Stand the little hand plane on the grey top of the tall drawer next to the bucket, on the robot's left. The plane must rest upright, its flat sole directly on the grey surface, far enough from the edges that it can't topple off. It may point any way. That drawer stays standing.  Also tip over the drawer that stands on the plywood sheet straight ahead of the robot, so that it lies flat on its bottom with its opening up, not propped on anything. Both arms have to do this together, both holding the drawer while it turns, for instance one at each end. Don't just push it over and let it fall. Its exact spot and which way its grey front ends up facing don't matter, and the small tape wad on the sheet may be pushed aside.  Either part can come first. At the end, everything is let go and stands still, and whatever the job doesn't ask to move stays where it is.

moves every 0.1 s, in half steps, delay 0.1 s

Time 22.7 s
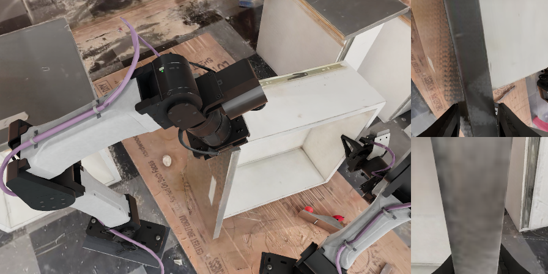C559 R600690368462513592592510537018 L510633327533591525590462521030

R475446575502500498500 L471484632519534515500
R475462573500502502500 L470502622513538518500
R474476569497504505500 L468518610506540523500
R477478562501504504500 L473526591501542522500
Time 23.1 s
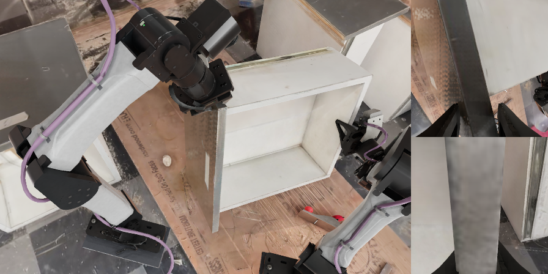C559 R597687378463515592593511535018 L504629348533590528590461519031

R480480558503504504500 L477532574499542520500
R485492545501504506500 L486536553497542519500
R489502534499504508500 L492536538496540517500
R491504522497502509500 L496538515499536520534
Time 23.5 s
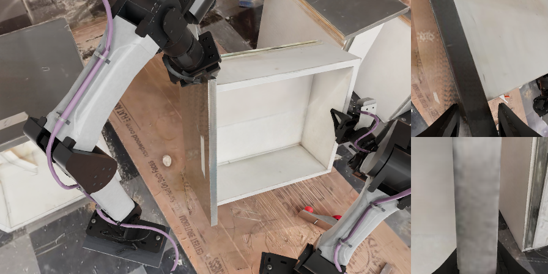C559 R595686385465514593594512533018 L500628362533589530591461516031

R494504513497502507500 L502540498504532524534
R497506507495502507500 L504540487517514532520
R498506500495500507500 L507532491535498533500
R499506496497500507500 L506516487556486536495
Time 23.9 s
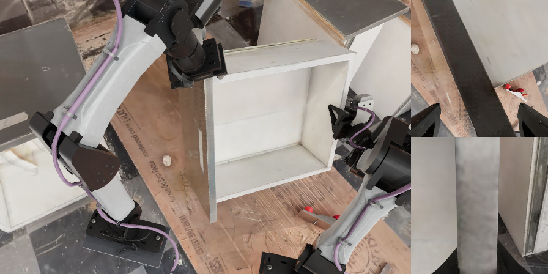C559 R594685387466513593594512532018 L500634358523592531597476501064

R499508496497500507500 L502500488572476536495
R499508494497500507500 L499498494582468536493
R499506494495500507500 L496500501587462537500
R499508494495500507500 L489504510591456539495
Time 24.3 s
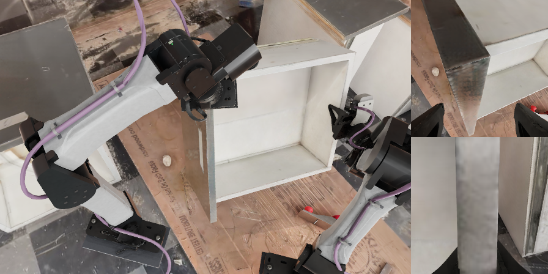C559 R594685387466513593594512532018 L503636351504579561600495499056

R499508494495500507500 L487500510595456538500
R499508494495500507500 L486500512582462534500
R499508494495500507500 L483498511567472528500
R499508494495500507500 L479490511545482517500
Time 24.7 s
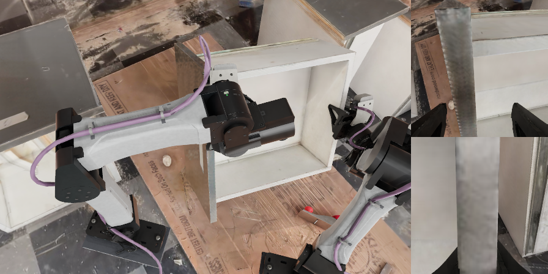C559 R594685387466513593594512532018 L505639350483550585599508515054

R499508494495498507500 L479488509530488512500
R499508494495500507500 L485494508518494511500
R499508494495498507500 L490502503510498515500
R497508494495498507500 L494508503504498516500
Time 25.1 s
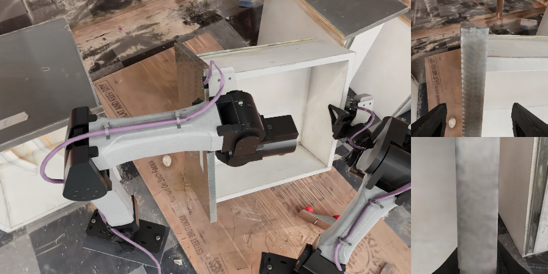C559 R594685387466513593594512532018 L503636352479540589598504521054

R497506494495498507500 L494512501502500516500
R497506496495498507500 L494512501502500516500
R497508494495498507500 L496512501502500516500
R497508494495498507500 L496512501502500516500
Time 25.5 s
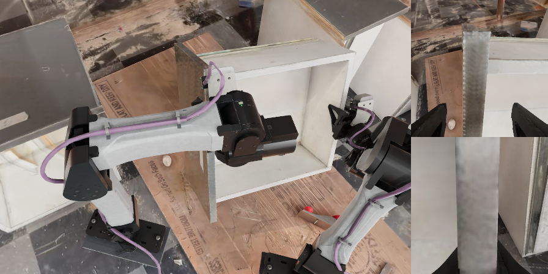C559 R594685387466513593594512532018 L502636352479539589598503522054

R497506496495498507500 L496512501500500516500
R497508494495498507500 L496514501501500518500
R497506496495498507500 L496514501501500518500
R497506494495498507500 L496514501500500516500
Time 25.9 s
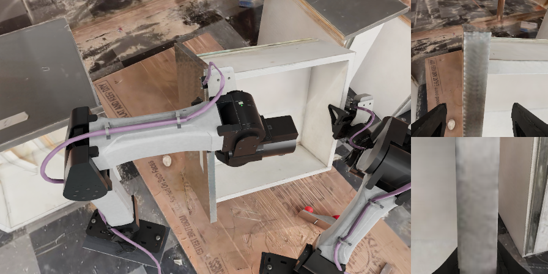C559 R594685387466513593594512532018 L502636352478539589597503522054

R497508496495498507500 L496512501500500516500
R497508494495498507500 L496512501500500516500
R497506496495498507490 L490516514501496520500
R497506494495498507490 L486520524501492522500
R497508494495498507490 L481524535502488524494
R497506496495498507490 L478528544502484526494
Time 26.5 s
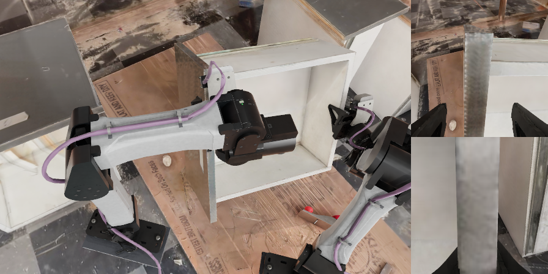C559 R594685387466513593594512532018 L501636354475539589597505525051

R497506496495498507490 L483526537502488524495
R497508494495498507490 L488522528501492522500
R499506494495498507490 L494518515501496520460
R497506494495498507490 L496516511501498518460
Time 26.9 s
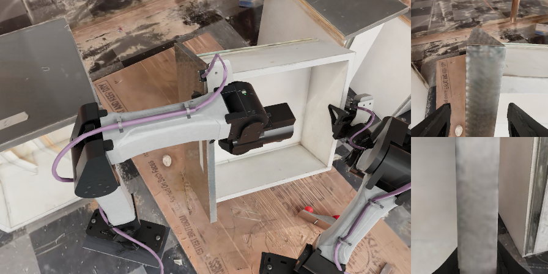C559 R594685387466513593594512532018 L499638358468537587595508531027

R497508496495498507490 L497516507501500518474
R497508494495498507490 L495516505500498514482
R497506494495498507490 L495516505500498514482
R497508494495498507490 L495516505500498514482
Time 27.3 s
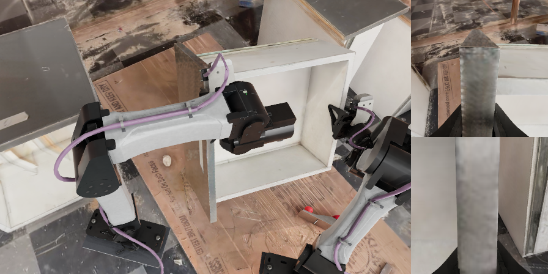C559 R594685387466513593594512532018 L499638359468536588595510530019

R500476500508500499490 L492514515500500512490
R503442504523500488490 L487512524500502512490
R505420505528506484490 L484510543497504509490
R507398507535510478490 L482506557497506507490
R505404519529508479490 L479502574501504504490
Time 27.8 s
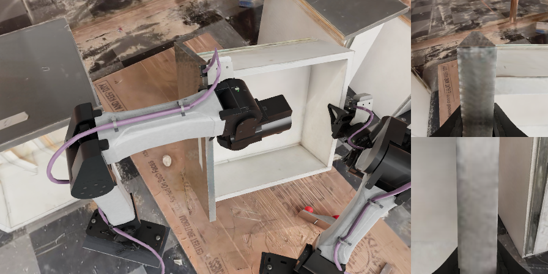C559 R594685388468513594594512531018 L498638362469537588595513528019

R501410534523506480490 L478496582506504501490
R498414551517504481490 L476484595514500498490
R498420565513502482490 L473472603521498495490
R495410576515500480490 L468456612533496489490
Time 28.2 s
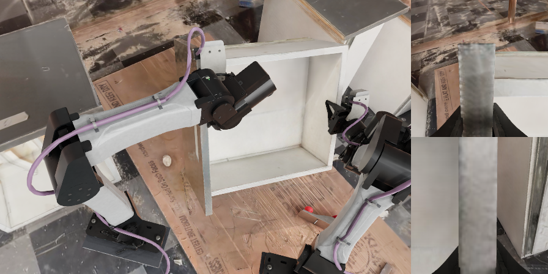C559 R592685393471517594596512527018 L494639376471537588596514526018

R494402582519500479490 L466438612542494484490
R491378590526496474490 L461418613551492476490
R489352601534492471490 L459396614560488467490
R485334612540490470490 L451384619563484464490
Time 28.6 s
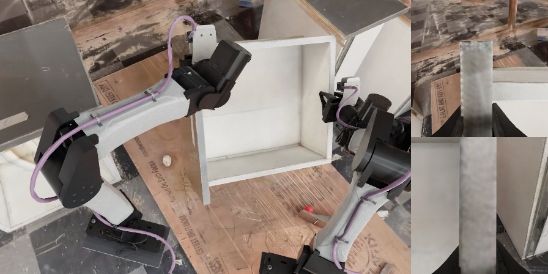C559 R589687403472528592596512526018 L489642392472533590596515524018

R482316618546490469490 L448368623567482460490
R478310623548488468490 L447364627562482456490
R477302627550488468490 L445356630562482454490
R478312625546486469490 L449370629552484456490
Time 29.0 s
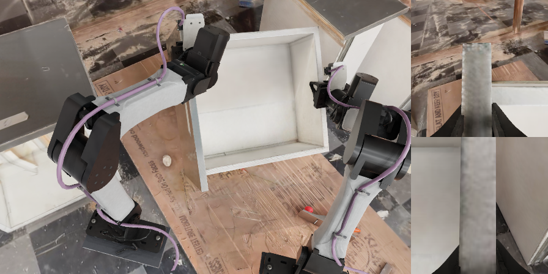C559 R585691416471541587596512526018 L483649410470535589595515526018

R480320620542486471490 L452380627546484457490
R483328614540486472490 L457390620540486459490
R484334610540488474490 L463400615539486462490
R485342603539488476490 L466408608537488464490
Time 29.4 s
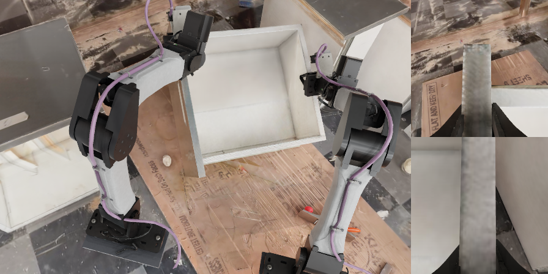C559 R580697426471555579596511527018 L476660425470549582595515526018

R487348599537488478490 L470416606535488466490
R488354595535488478490 L474424597534488469490
R489360591535488480490 L478430592532490471490
R493360584535490480490 L485428585532490473490
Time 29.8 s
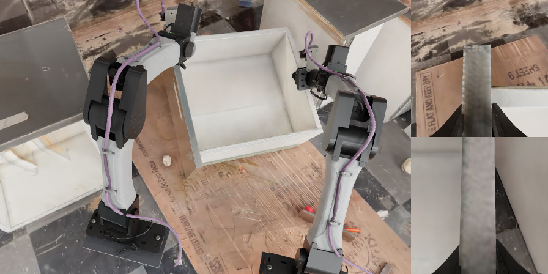C559 R577703433472566570596511528018 L470672434471560574595514527018

R494362580534490483490 L491428584533492475490
R498362577536490484490 L496424581533492477490
R502358577536492484490 L498416581535492478490
R503352574539492488490 L504402578540494482490
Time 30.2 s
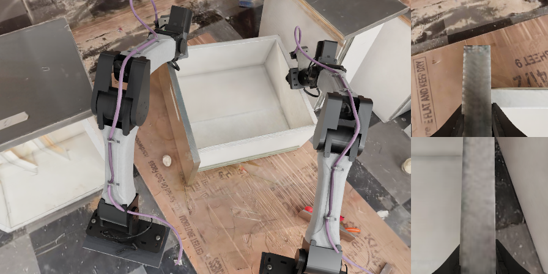C559 R574710435474574562595509529018 L466686437472571564595512527018

R505346574541494490490 L506390580542494484490
R507366562537496492490 L511388571543496487490
R510388551532496495490 L516392564541498490490
R507406544528496496490 L516412550533498491490
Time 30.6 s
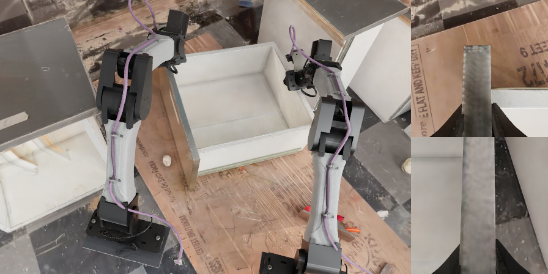C559 R573714435476579556595509529018 L465693438474576559595512528018

R506426538522498497490 L515434542525500492490
R506452525516500498490 L514462528516502496490
R504478516508500501490 L514486514506502497490
R505496505502502502490 L513506504498504498490
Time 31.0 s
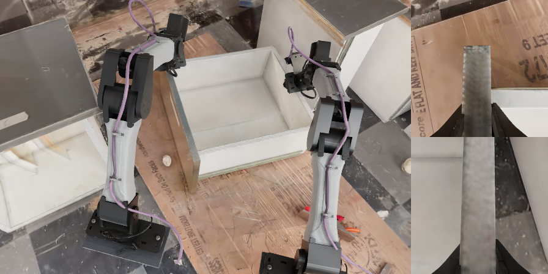C559 R574716434476581554595508529018 L465696437474579556595511528018

R506514497496502501490 L513528492490504500490
R504514497498502500540 L513526492492504499540
R504514497498502500540 L513526492492504499540
R506512497498500500529 L511526494492504499534
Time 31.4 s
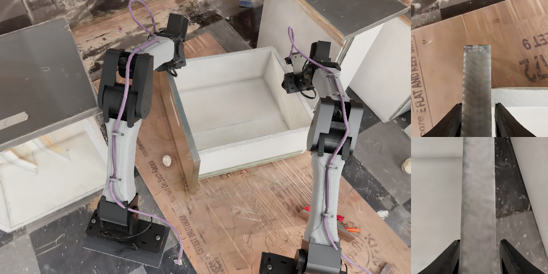C559 R573717433476581553596510528056 L465697436474579555595512527055

R510508498 L512524496494504499505
R510506498 L510522498493504497500
R508504501 L510522498495504497500
R508504501 L510522500495504497500
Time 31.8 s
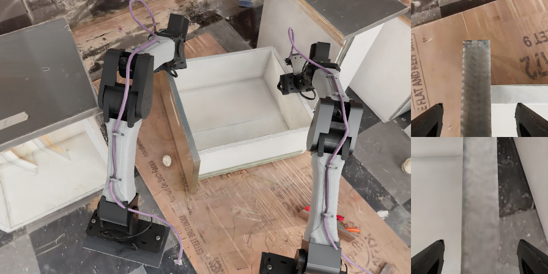C559 R573717433475581553595511528059 L465697436474580555595512527060

R508504501 L510524500496504499500
R510504500 L510524500496504499500
R510504500 L510522500495504497500
R506504501 L510524500495504497500
R506504501 L510524500496504499500
R506504499 L510524500496504499500
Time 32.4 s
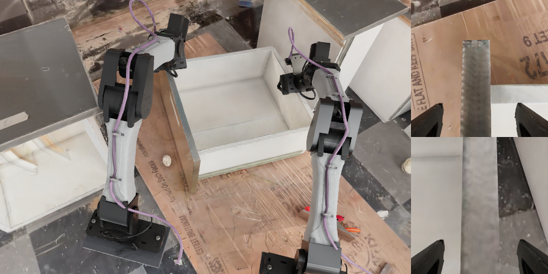C559 R573717433475581553595511528059 L465697436474580555595512527060

R506504499 L510522500
R506504499 L510524500496504499500
R506504499 L510522500
R506504499 L510524500496504499500
R506504499 L510524500496504499500
R508504499 L510524500495504497500
R506504499 L510522500
R506504499 L510522500
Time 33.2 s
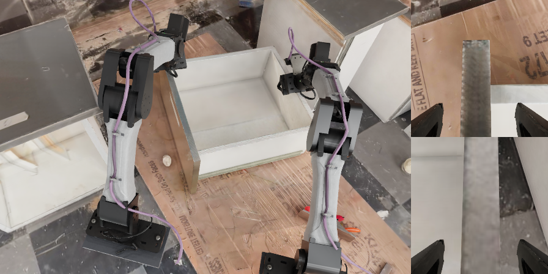C559 R573718433475581553595511529059 L465697436474580555595512527060

R509494491500502498530 L513506490497504496519
R509484482502502498530 L513488480499502494519
R513476464504502499516 L516454461504504483510
R517468449504504501500 L520422444508504472500
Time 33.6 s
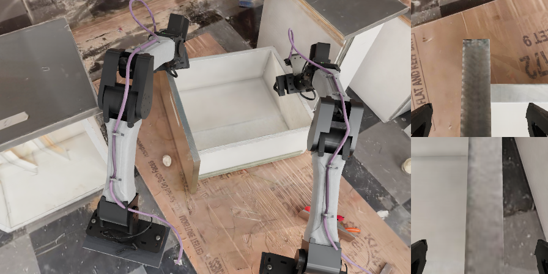C559 R573717432475580554595510530089 L465696434475580554596512527078

R524458434505508507500 L536404434512510460500
R526446431508510511500 L551404434515514451500
R536432418509520519500 L574440428508520446500
R545418408510528523500 L592470425504524445500
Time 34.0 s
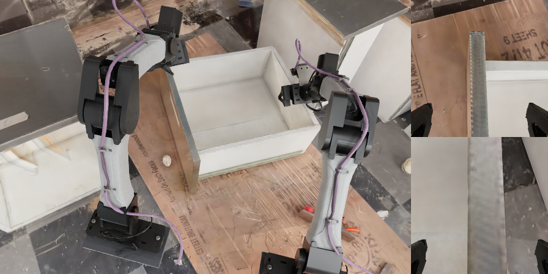C559 R577717417473581552596516525089 L469678423492579561597492522078

R553402399506540529500 L608494423500528447500
R560386402507548531500 L620502421498532448500
R559386408505554532500 L624500423498534448500
R553398409499556535500 L620496425498534450500
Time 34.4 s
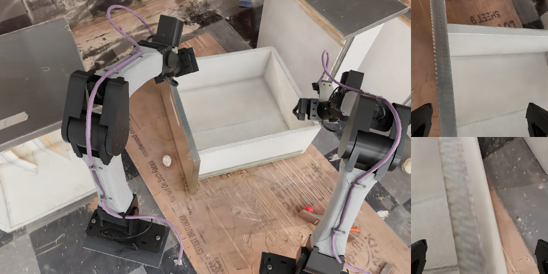C559 R587710396474581553595530500089 L483678409517579559595471511078

R541424409491558536500 L616496422498534450500
R532444404483558537500 L615496418496534450500
R521462400477558536500 L612492414496536450500
R517470400473558534500 L610488412496536450500
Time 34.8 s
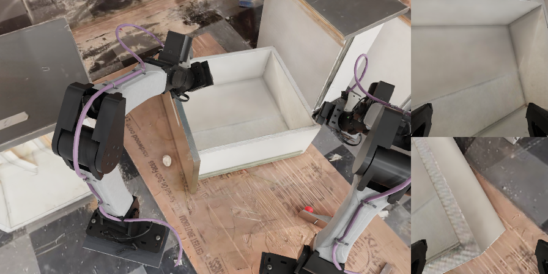C559 R595704380477581553585544470089 L498679396541575552588453498078

R514480403471558533500 L606480409496536448500
R512490403468560531500 L601474406496536446500
R511506399464560528500 L595466405496538446500
R511516397461560526500 L591460403496538446500
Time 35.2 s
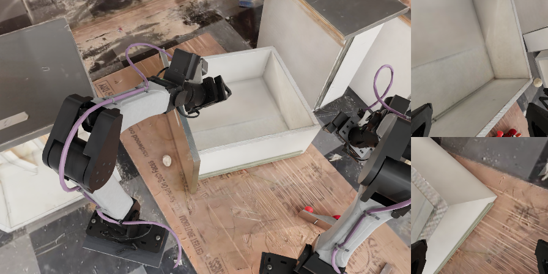C559 R598705365477586546564549441089 L511678382563566541575435488078

R511526399459560522500 L584452400496540446500
R513532399458560518500 L577450397496542446500
R513536399458560516500 L571446394496544446500
R515542397458560515500 L565446393496546448500
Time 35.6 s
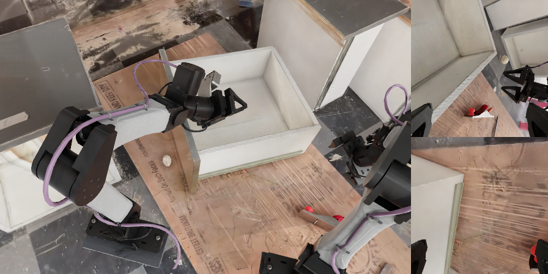C559 R600713350477591533538540416089 L521674367582551527556420479078

R517546396458562515500 L560446386494548450500
R514550395456562515500 L555444382495550454500
R512554395456564515500 L548446375495552456500
R510552393456564517500 L543448372494554458500
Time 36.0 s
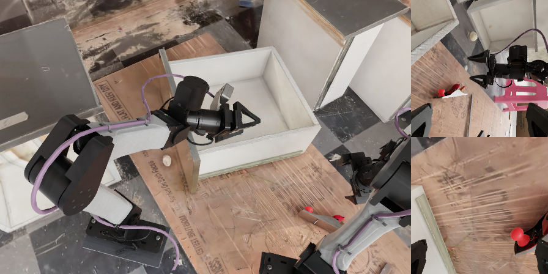C559 R603721335477595522507524403089 L529668351594534507535410474078

R511544397458566516500 L533454370494554462500
R513538399462566516500 L527456369493556465500
R509530410466560513500 L514456379495552466500
R504524419468554513500 L506456390497548470500
